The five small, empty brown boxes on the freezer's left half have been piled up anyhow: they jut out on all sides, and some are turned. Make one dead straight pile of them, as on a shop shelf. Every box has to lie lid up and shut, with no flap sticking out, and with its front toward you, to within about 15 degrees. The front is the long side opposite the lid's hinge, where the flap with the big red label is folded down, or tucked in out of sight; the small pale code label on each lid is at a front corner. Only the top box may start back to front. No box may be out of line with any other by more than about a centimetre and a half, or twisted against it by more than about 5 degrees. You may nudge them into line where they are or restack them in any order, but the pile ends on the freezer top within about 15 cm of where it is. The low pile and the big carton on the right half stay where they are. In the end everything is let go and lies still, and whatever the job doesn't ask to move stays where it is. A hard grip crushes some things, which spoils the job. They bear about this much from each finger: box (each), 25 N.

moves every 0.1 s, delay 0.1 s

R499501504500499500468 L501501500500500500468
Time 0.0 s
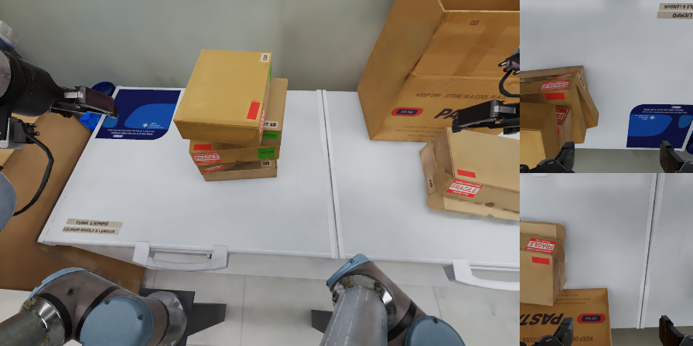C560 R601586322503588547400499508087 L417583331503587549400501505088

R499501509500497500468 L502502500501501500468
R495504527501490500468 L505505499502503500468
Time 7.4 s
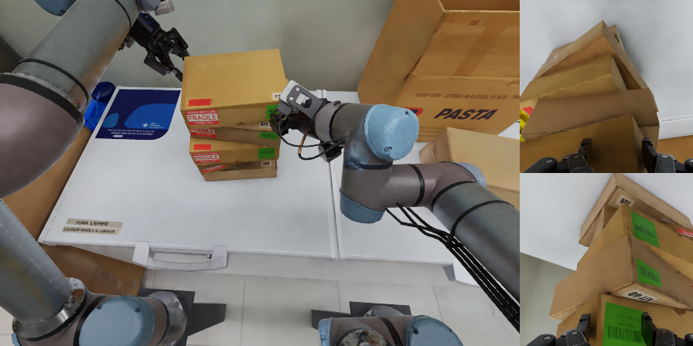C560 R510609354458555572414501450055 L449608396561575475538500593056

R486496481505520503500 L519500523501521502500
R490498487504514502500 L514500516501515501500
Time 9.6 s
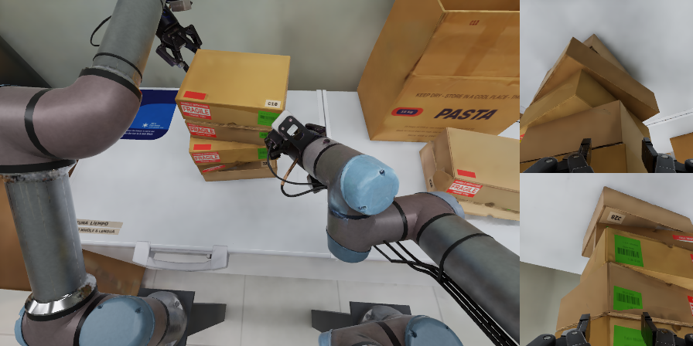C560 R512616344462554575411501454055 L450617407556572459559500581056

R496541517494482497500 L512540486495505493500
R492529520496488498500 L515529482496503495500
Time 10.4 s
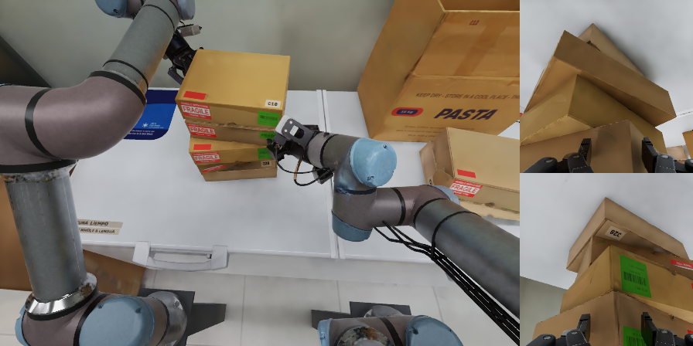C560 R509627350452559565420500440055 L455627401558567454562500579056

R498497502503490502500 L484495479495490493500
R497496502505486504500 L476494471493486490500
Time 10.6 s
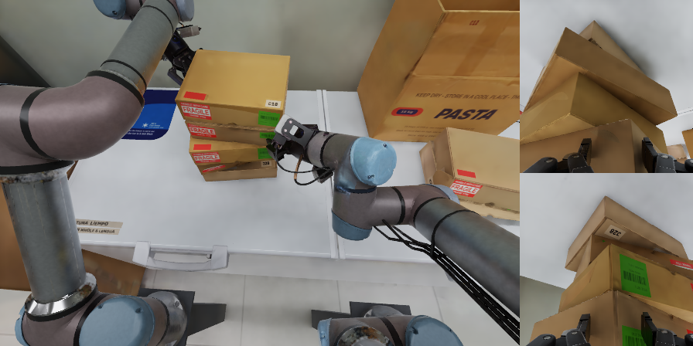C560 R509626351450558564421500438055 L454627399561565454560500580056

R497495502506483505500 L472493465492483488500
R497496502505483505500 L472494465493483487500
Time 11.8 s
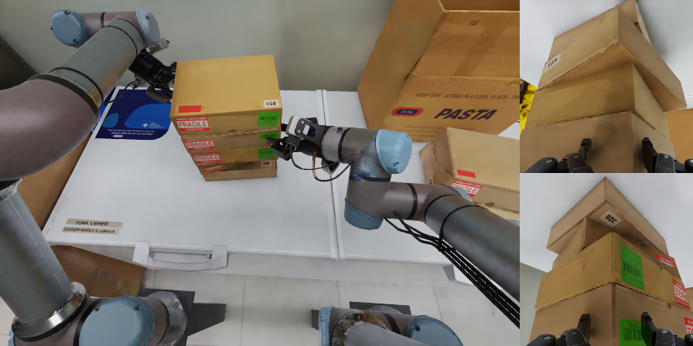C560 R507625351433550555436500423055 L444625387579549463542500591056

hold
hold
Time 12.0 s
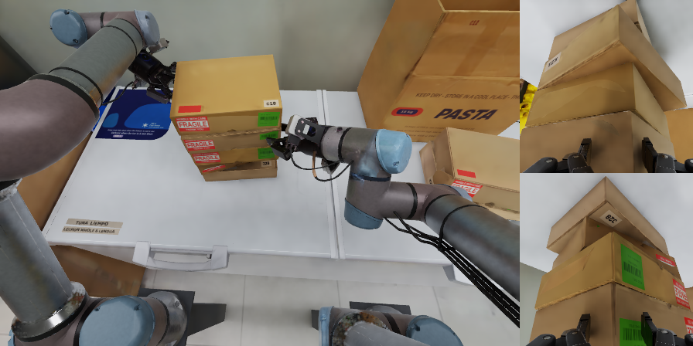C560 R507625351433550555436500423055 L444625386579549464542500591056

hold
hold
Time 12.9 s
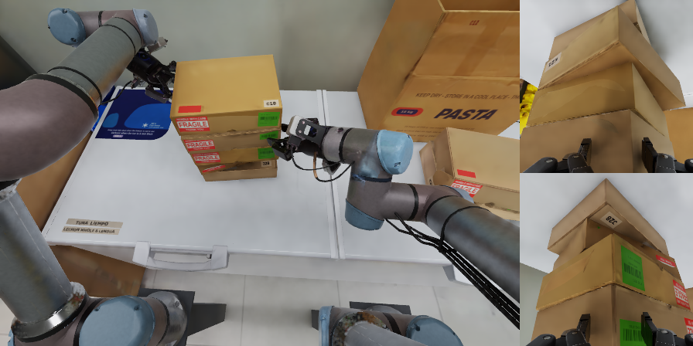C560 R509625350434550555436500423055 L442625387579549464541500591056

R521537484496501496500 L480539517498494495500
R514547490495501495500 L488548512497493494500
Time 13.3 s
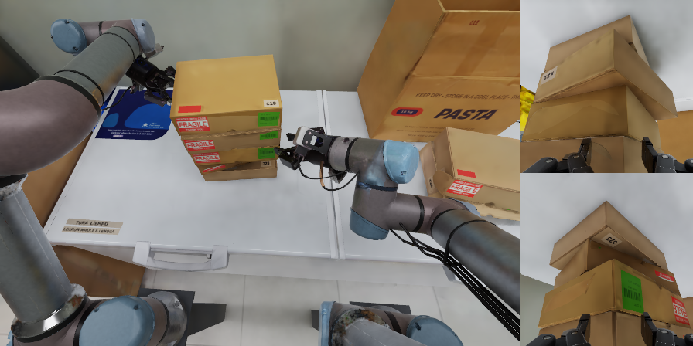C560 R513634347436554554436500423055 L438634391583546467537500593056

R489544511496501495500 L515546492497494494500
R484531514497501496500 L519533489498495496500
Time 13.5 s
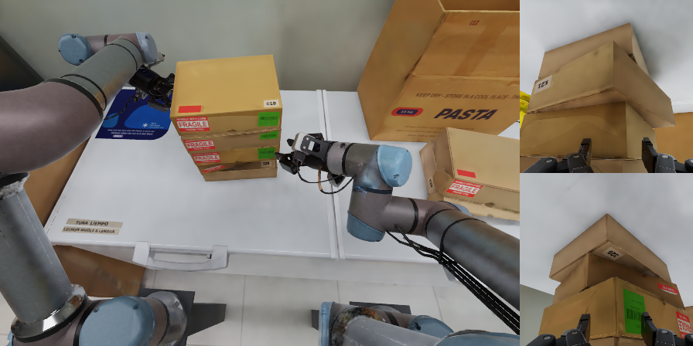C560 R513640348437557553435500424055 L439640391585543469534500594056

R483519516 L520522487499497497500
R486510513 L517511489
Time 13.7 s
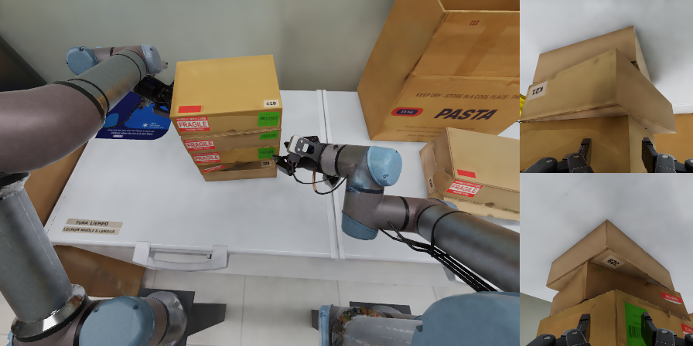C560 R510644350439559553435500424055 L442645389586541471532500595056

R490505509 L512504492
R493502508500499500500 L506502495500499500500
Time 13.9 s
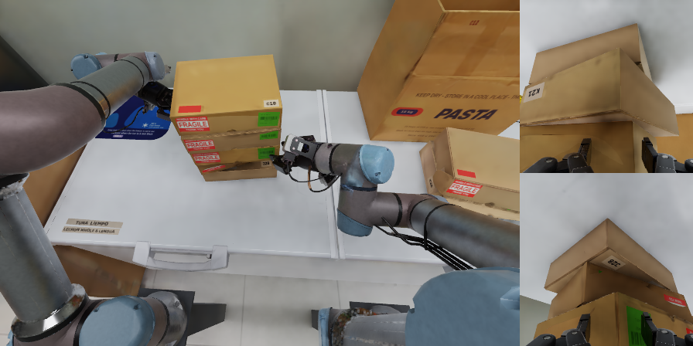C560 R509645351439559553435500424055 L443645388587541471532500595056

R496500507501498501500 L502500498500498501500
R496498515502494502500 L494498500500495503500
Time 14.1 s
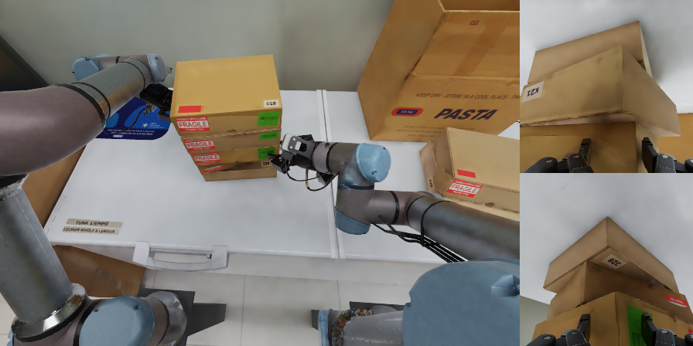C560 R508645352439559552435500424055 L444645387587541472531500595056

R495496522503491504500 L488497501501491504500
R494495531504488505500 L481495502501488506500
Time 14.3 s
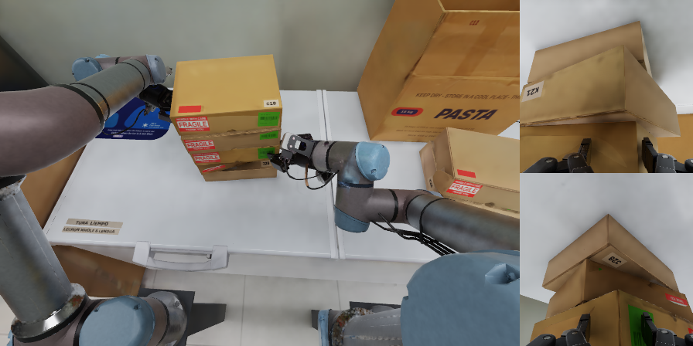C560 R508645353437558551437500422055 L443645387587542473529500596056

R493494537504485506500 L477494502502485507500
R493494537504485506500 L477494502502485507500
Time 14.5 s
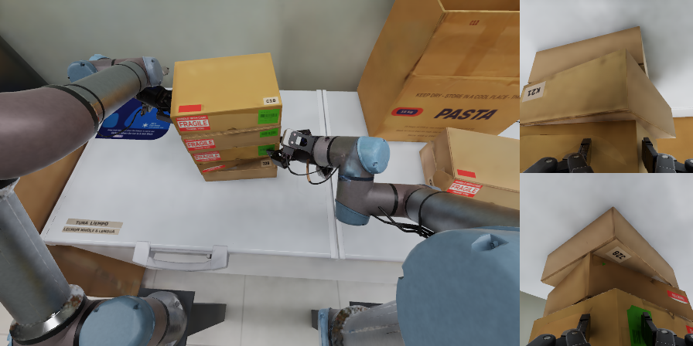C560 R507644357433556549441500419055 L441645388587544478524500597056

R493495536504486506500 L478494501501486507500
R494496528503489505500 L483495501501489505500
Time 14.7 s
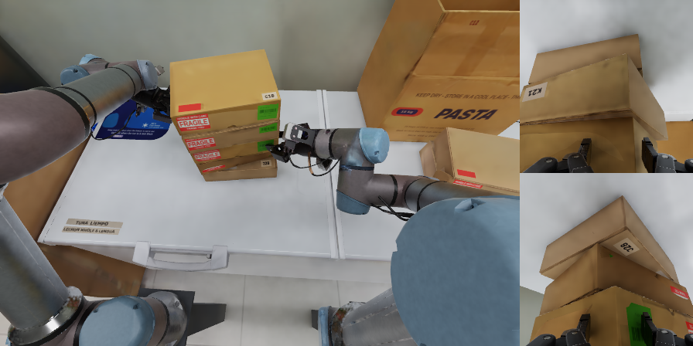C560 R506643362429554545447500415055 L438644388587547484518500598056

R496497521502492504500 L488497500501492504500
R498498513502495503500 L492498500500495502500
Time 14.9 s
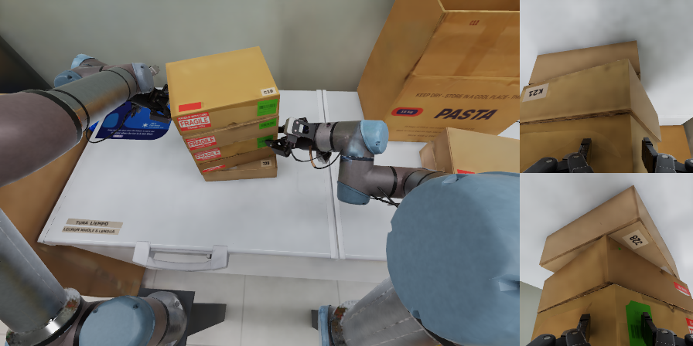C560 R505643365426552543450500413055 L436643388587549488513500599056

R499499507501497502500 L496499500500497501500
R500500504 L498500500
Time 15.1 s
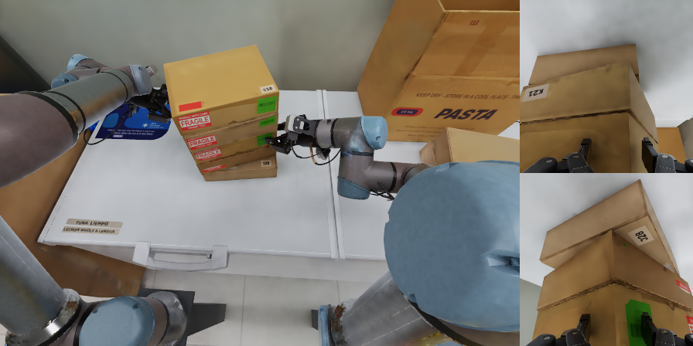C560 R505643367424550541452500412055 L435643388586549490511500599056

hold
hold
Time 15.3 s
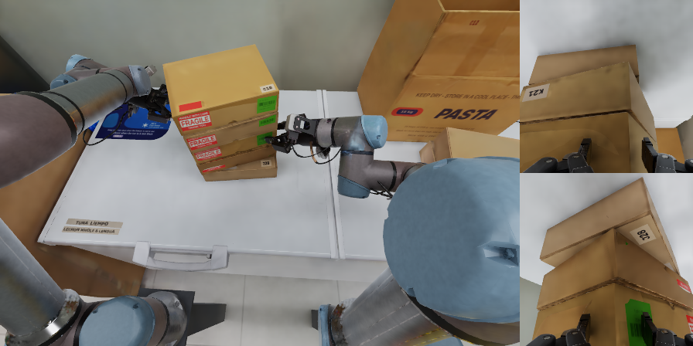C560 R505643367424550541453500412055 L435643388586550491511500599056

hold
hold
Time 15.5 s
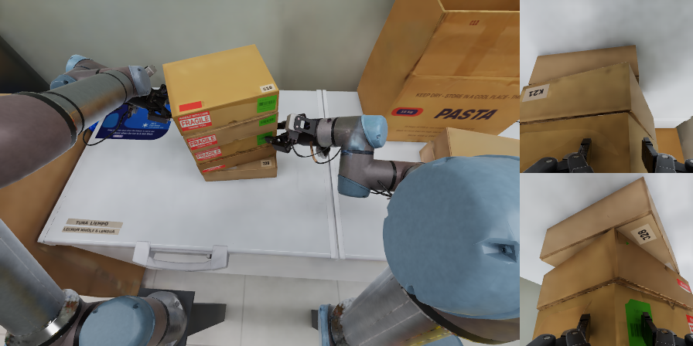C560 R505643367424550541453500412055 L435643388586550491511500599056

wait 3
R502500498 L497500501
R505500496 L494500503
R516508491500498499500 L484509507
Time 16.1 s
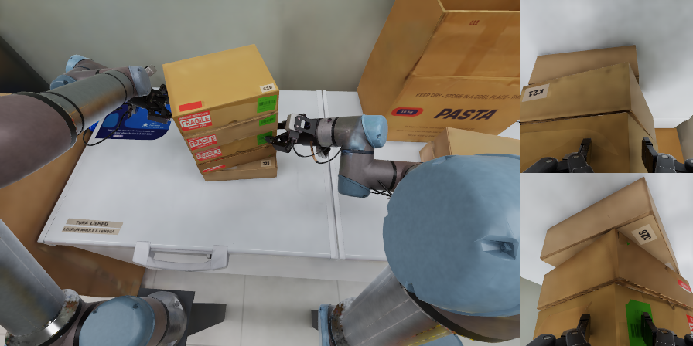C560 R505643367424550541453500412055 L435643388586549491510500599056

R525516486500497499500 L474518511
R526535487500493500500 L475539509
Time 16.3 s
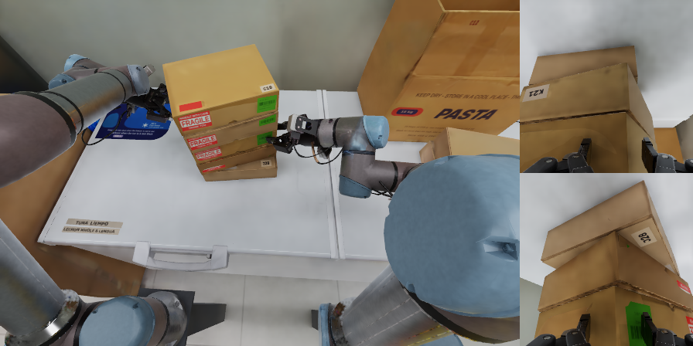C560 R507644366424550540453500412055 L433644389586549491510500599056

R524551489500490500500 L479555507
R511557496500489500500 L494560501
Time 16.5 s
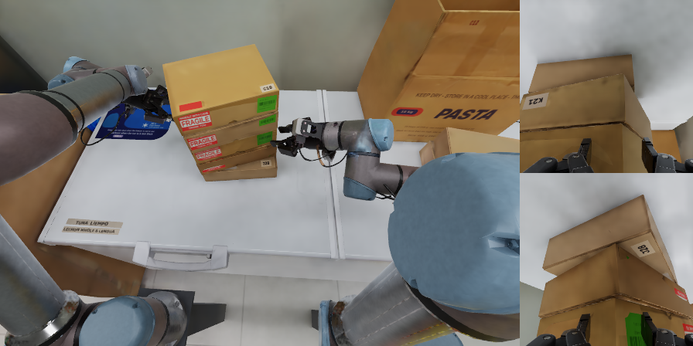C560 R511648365423550538456500410055 L430648390586549491510500599056

R498560503500489500500 L507561495
R487545507500491500500 L517547491
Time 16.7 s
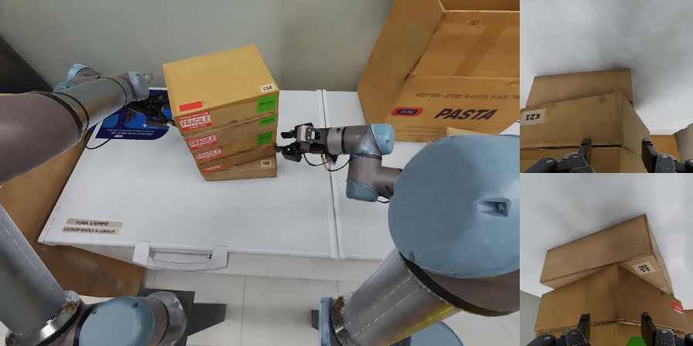C560 R512656364421550534460500408055 L429655390586549491510500599056

R481531511500494500500 L523533489
R482517509500496500500 L520519491
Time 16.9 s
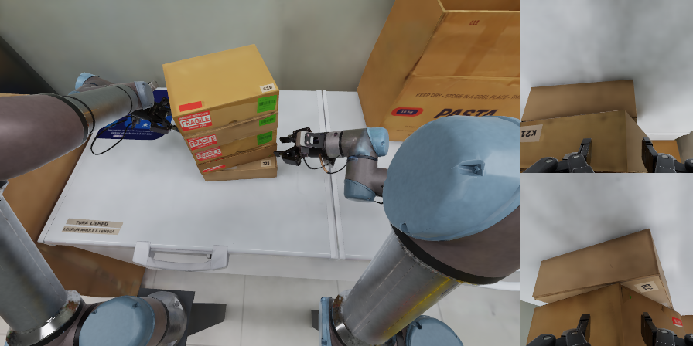C560 R510661365420551531464500407055 L431661389586550491510500599056

R485509507 L516511493
R491504503500500500500 L511505496500501500500
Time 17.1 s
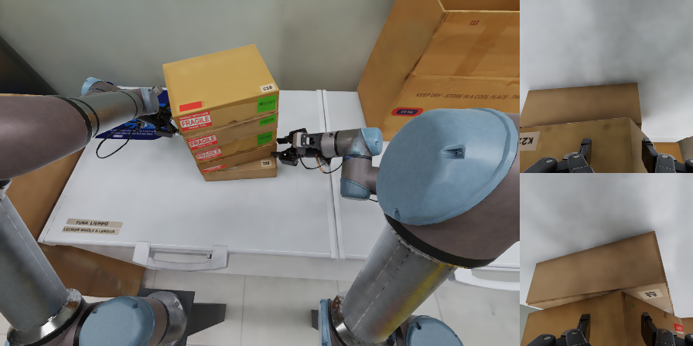C560 R508663366419550530465500406055 L434663388586549491511500599056

R495502499 L508502498500502500500
R498500491500505498500 L510499502500506499500
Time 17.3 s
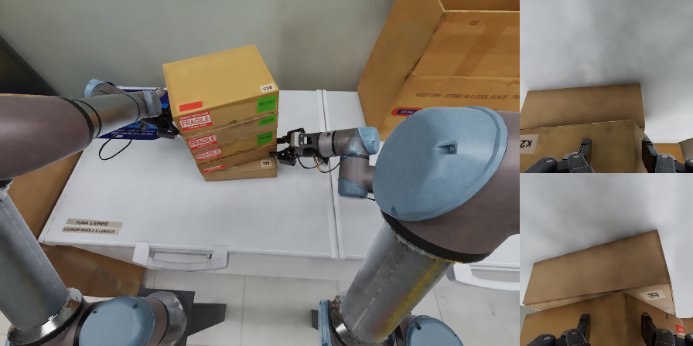C560 R507663367419550530465500406055 L435663388586549490511500599056

R501498483499509497500 L512498505500509497500
R502497475498513496500 L517498508499513496500
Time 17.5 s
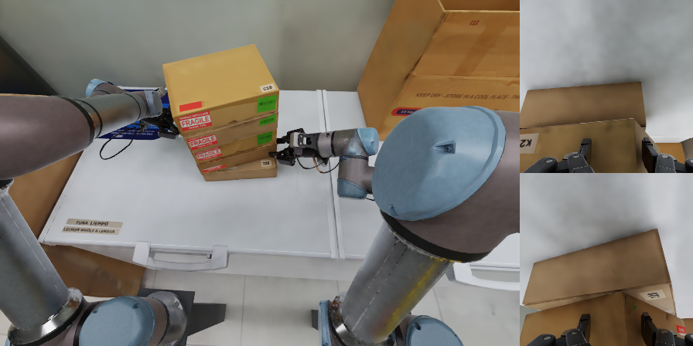C560 R507663365421552533462500408055 L436663388586549488514500599056

R503495471498516495500 L520499509499516495500
R503494468498518495500 L523498509498518494500
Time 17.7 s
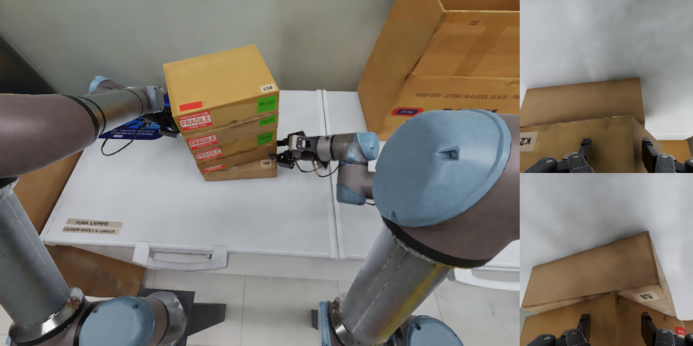C560 R507663363423553536458500409055 L438663389587547484519500598056

R503494467497519495500 L525497509498519494500
R502494469497517495500 L524497508498517494500
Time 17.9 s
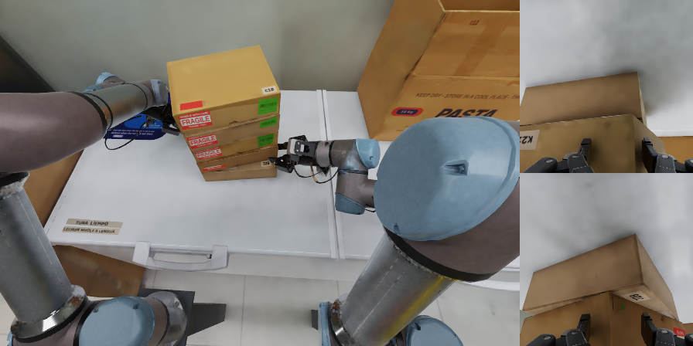C560 R508663359427555541451500413055 L440662390586545477526500597056

R502494471497516496500 L522498507498516495500
R501495478498512497500 L517499506498512496500
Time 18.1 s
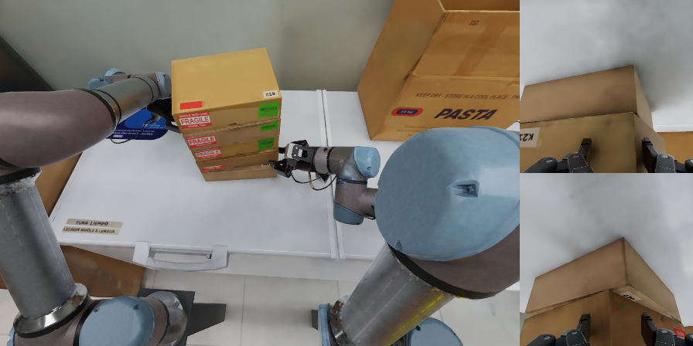C560 R508662355432557545445500417055 L443662391585543470533500594056

R500496484499509498500 L513500504499509497500
R500497490500505499500 L508500502499506498500
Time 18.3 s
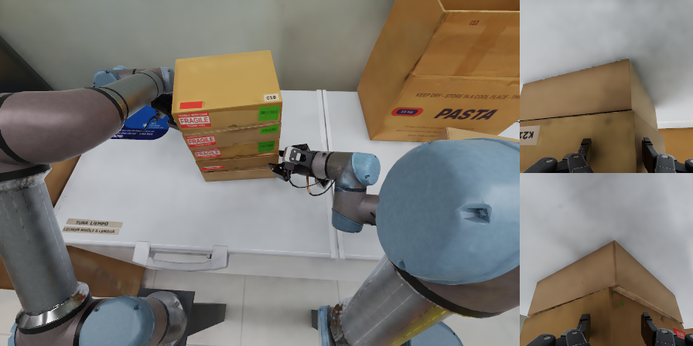C560 R509662353435559548441500420055 L445661392584541466537500593056

R500498494 L505501501500503499500
R499499497 L503501500
